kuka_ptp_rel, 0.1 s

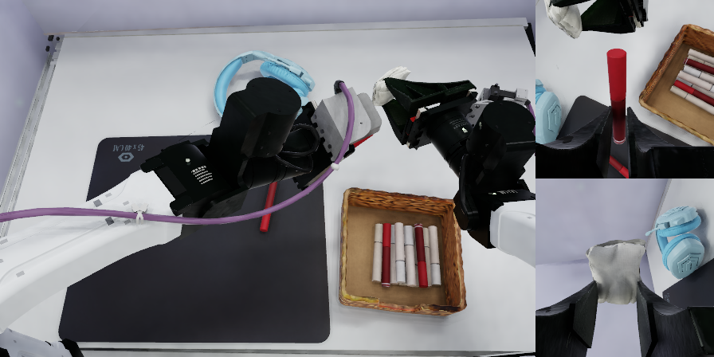R joints 5 86 37 42 -15 90, 424 -182 208, 93 36 -13, -13 -2 -99, 37. L joints -50 95 76 -6 9 17, 309 -90 222, 45 -79 -42, -89 -41 -19, 13. Camera 10 -17 737, 44 5 -89, 2 -100 -4

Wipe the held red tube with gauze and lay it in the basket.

R: PTP_REL {A1 -3.08, A2 2.30, A3 1.82, A4 0.47, A5 0.02, A6 -0.10}
R: GRIP(0.0)
L: PTP_REL {A1 -1.85, A2 5.68, A3 7.57, A4 -5.88, A5 -1.52, A6 -9.98}
L: GRIP(0.0)
